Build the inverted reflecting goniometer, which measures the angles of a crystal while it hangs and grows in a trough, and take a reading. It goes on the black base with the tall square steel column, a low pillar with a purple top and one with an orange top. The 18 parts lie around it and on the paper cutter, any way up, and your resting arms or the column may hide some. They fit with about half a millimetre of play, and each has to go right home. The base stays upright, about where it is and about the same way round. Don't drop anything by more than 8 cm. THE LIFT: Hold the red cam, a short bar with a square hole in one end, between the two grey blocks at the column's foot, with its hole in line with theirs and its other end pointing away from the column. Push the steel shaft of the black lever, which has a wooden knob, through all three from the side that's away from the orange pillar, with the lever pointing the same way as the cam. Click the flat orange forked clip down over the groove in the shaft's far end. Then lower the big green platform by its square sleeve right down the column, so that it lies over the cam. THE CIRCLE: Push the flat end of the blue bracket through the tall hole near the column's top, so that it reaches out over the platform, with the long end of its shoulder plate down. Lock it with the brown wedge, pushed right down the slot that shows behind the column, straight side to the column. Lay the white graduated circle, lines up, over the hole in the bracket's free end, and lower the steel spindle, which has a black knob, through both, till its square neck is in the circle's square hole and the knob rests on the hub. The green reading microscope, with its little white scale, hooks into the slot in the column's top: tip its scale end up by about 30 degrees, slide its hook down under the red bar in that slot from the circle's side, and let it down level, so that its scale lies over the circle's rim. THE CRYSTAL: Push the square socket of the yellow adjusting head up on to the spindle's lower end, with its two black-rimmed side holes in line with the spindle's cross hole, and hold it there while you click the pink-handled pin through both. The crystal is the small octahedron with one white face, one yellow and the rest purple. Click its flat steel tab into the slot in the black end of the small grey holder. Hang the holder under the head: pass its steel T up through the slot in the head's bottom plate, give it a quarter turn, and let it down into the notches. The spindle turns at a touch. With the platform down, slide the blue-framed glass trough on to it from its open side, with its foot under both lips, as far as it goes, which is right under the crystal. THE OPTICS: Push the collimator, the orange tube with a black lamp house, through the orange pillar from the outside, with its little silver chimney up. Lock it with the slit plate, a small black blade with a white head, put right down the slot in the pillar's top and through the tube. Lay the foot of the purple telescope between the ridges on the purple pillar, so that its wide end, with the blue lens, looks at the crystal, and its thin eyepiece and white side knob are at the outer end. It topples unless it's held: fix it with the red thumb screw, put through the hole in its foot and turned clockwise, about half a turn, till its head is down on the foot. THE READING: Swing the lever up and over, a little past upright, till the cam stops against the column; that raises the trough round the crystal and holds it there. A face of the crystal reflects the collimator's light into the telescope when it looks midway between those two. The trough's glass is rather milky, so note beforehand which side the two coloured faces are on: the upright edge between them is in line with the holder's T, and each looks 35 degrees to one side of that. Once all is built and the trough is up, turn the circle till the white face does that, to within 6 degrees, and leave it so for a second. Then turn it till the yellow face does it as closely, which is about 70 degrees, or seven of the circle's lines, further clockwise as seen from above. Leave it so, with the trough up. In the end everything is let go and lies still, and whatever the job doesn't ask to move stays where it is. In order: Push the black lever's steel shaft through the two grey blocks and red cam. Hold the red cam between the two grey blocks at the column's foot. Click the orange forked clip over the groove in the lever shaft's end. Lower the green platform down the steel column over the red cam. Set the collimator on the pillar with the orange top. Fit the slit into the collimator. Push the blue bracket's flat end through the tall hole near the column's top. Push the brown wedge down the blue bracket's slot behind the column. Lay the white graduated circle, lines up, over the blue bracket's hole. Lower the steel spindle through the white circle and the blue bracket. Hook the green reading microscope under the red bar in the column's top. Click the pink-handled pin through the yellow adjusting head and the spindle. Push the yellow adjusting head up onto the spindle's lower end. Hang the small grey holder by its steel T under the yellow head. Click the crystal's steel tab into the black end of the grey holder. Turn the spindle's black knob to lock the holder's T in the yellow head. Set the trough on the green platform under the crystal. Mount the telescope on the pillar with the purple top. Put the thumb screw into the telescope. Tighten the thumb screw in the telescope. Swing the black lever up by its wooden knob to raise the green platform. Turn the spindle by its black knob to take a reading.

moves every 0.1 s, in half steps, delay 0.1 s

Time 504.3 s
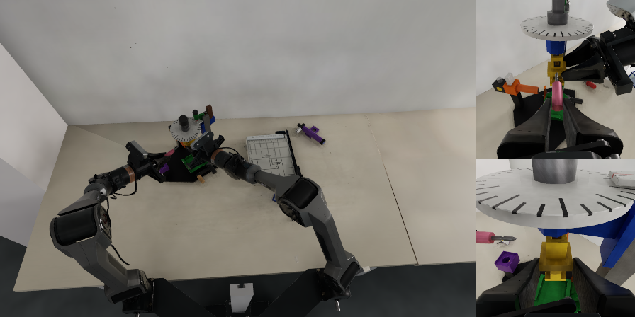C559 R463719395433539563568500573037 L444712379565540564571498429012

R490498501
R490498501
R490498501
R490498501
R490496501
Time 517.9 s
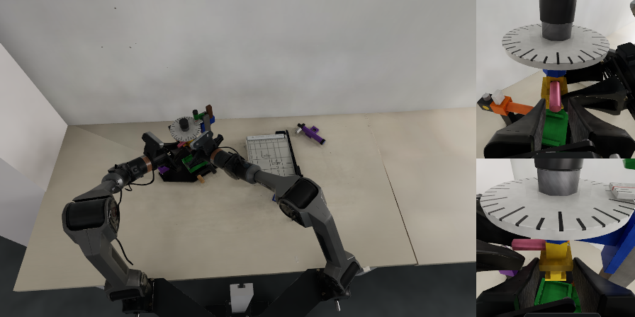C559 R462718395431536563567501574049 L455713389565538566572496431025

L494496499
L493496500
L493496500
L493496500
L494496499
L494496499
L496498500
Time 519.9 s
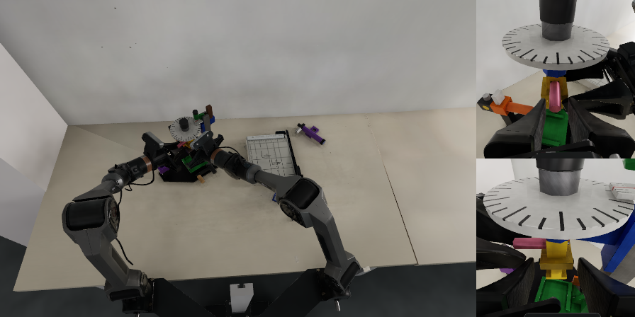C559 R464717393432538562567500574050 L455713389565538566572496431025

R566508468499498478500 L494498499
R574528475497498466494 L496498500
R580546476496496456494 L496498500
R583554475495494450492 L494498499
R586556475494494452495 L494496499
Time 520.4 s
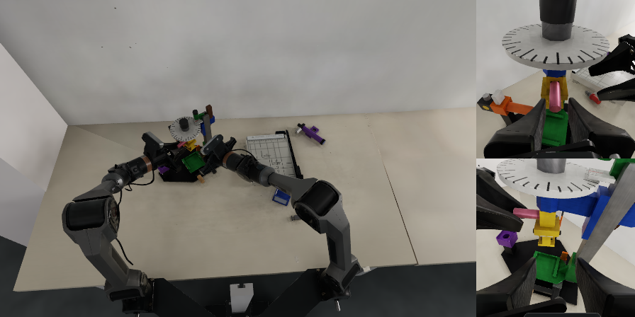C559 R479719388440552561565487575043 L455713389565538566572496431025

R561542481495494466500 L496496500
R562538479494494468500 L494498499
R568540473491492464500 L496498500
R559534475490492470500 L496498500
R561538469488492469495 L494496499
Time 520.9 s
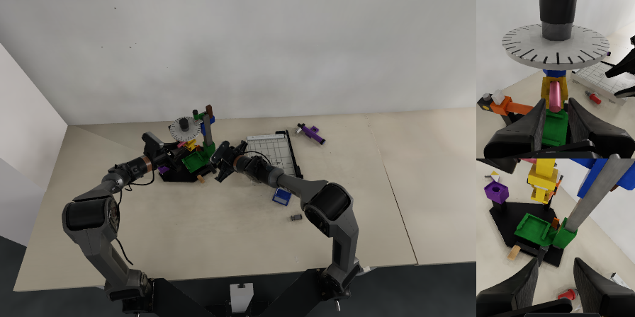C559 R492725384452567557556473578041 L455713389565538566572496431025

R567542463489492468495 L494496499
R559538468492494471500 L496498500
R564540464491492469500 L496498500
R569542460489490468500 L494496499
R561538462490490470500 L494498499
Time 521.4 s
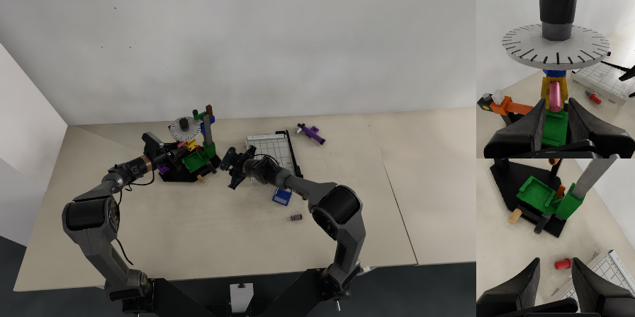C559 R502729379462577551548469582036 L455713389565538566572496431025

R565538458488490469500 L496498500
R570538454487488467500 L496496500
R564534457488490469500 L494496499
R569534453488488469500 L494498499
R572534450486488468500 L496498500
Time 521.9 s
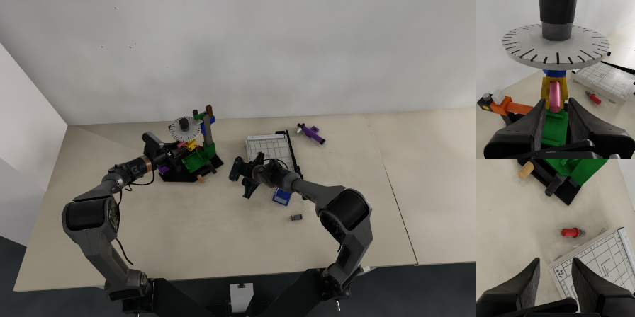C559 R515734370475587542534467588036 L455713389565538566572496431025

R569532453487488471500 L496498500
R571532449485488470500 L494498499
R574530447485486467500 L496498500
R571526449485488470500 L496498500
R573526446485488470500 L494496499
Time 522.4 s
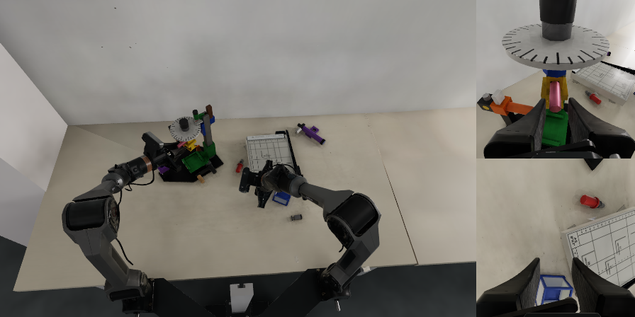C559 R528738361489594533519469593036 L455713389565538566572496431025

R576524443484486469500 L496496500
R573524446483488471500 L494498499
R575522445481486470500 L494498499
R578522442481486470500 L494496499
R573520446482488472500 L496496500
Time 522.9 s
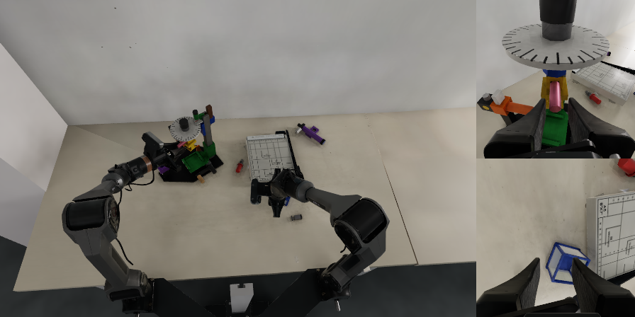C559 R541740352503597523506476597036 L455713389565538566572496431025

R575522445480488471500 L494498499
R579522443477486469500 L494498499
R571520449479488473500 L496496500
R573532458474486473500 L496498500
R577544465471486471500 L494498499
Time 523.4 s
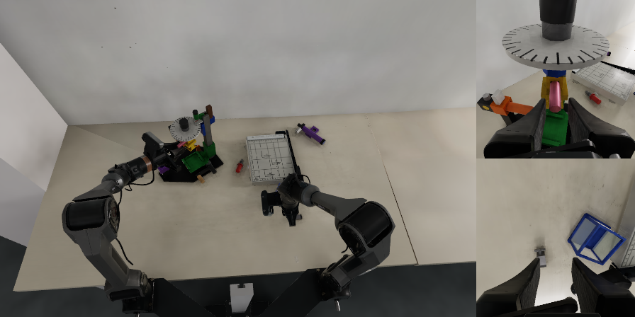C559 R552742344516598513494488599036 L455713389565538566572496431025

R563540473475488476500 L496496500
R542530477483492482500 L476488481
R526518481490496489500 L456478461
R518514483491500492500 L435470479505488503500
R518514483492500493500 L427464505511478505500
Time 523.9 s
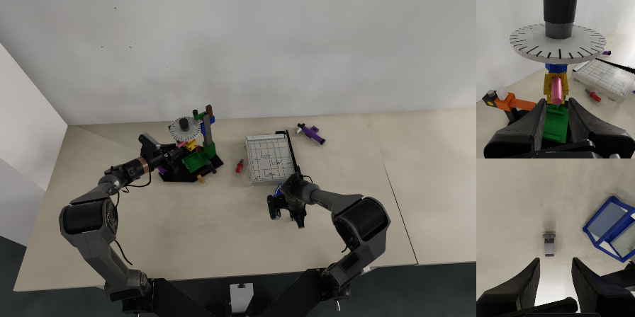C559 R558746343523597507489496599036 L450711387563538568574497433025

R515514483492500493500 L444472515511480505500
R515514483492500493500 L438474525512476507500
R515514483492500493500 L429472532512472507500
R515514483492500493500 L425470534511470509500
R515514483492500493500 L417466536513468510506
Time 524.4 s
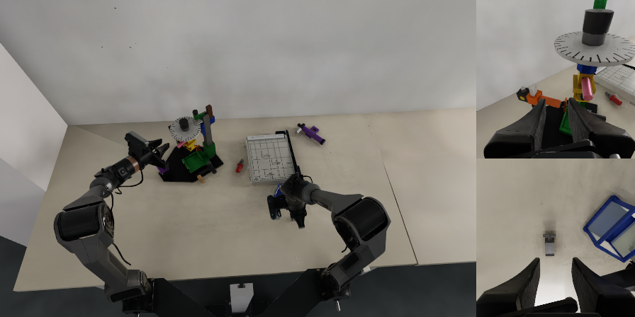C559 R559746343524597506489496599036 L438708392550536579584503445025

R513512487494500494500 L413466536514466511506
R508506491496500495500 L416468533513468510500
R505502496 L413470531510466511500
R502502497 L409474531509466512500
L411480528507468511500
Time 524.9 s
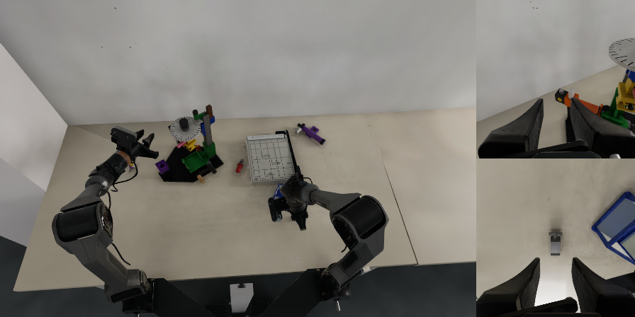C559 R560747342526596504488499599036 L423704399529533590593512465031

L406488524503468514506
L404494523501466514506
L405496522501468514500
L404502519496468514500
L401504517494468513500
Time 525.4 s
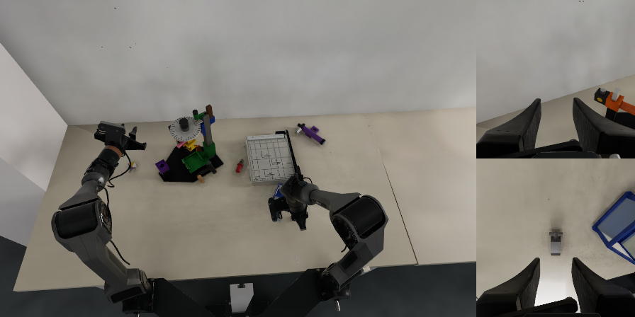C559 R560747342526596504488499599036 L408703405509534594596521484036

L406506513493470515500
L404512507490470513506
L404516505487468513506
L410518502487470511500
L410524497482472510500
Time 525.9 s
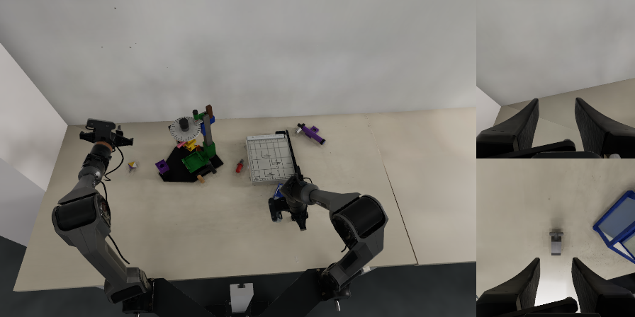C559 R560747341526596504488499599036 L391707408486541590596529502042

L409530492480472506500
L419528491481476505500
L425538485476478502500
L427546481471478498500
L442538484473482498500
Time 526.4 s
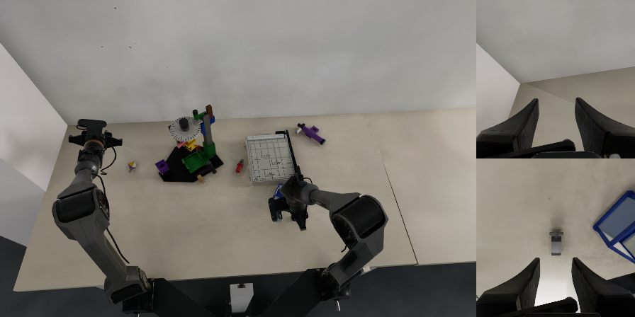C559 R560747341527596504488499599036 L375716406470555578594533513042

L452548478470488491500
L460560473466492486500
L470546480475496487500
L486554477474498482500
L497562475473502479500
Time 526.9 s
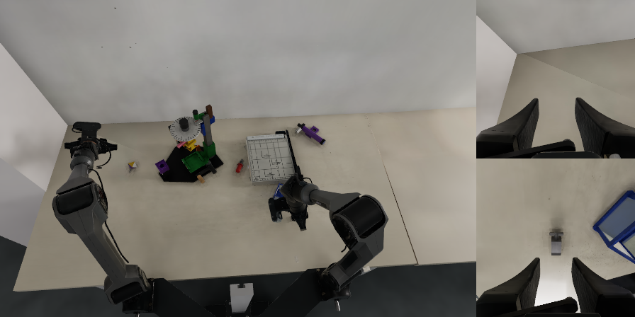C559 R560747341527596504488499599036 L370726403471571564595528513042

L509570470471506471500
L518576466470510468500
L512548477481508477500
L520542479484510476500
L529542480485514470500
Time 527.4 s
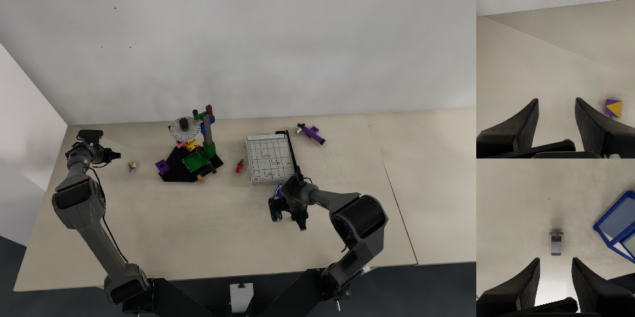C559 R560747341527596504488499599036 L374741397490587549600509504042

L540542480487518464500
L546540481488520462500
L532524486493514473500
L529512492498514476500
L527506493500514477500
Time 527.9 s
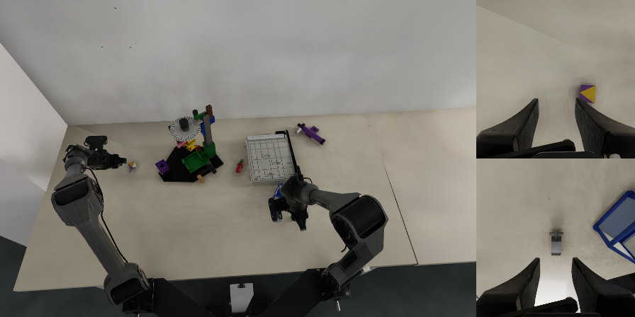C559 R560747341527596504488499599036 L384749394516589542599486493042

L526504495502514478500
L518502494500512484500
L514498497502510485500
L511494497504508486500
L509494496506508487500
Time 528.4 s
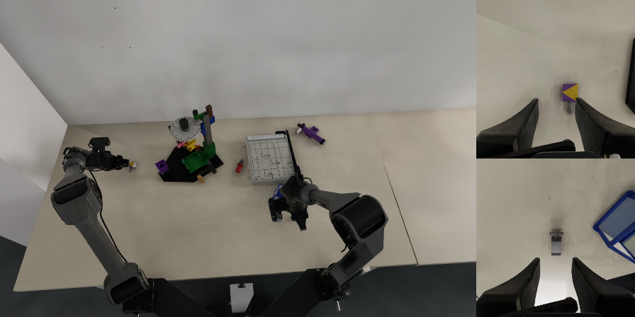C559 R560747341527596504488499599036 L390750394531586541595473485042

L509494496506508487500
L511494497505508489500
L511494497503508488500
L504494498503506490500
L498494496501504494500
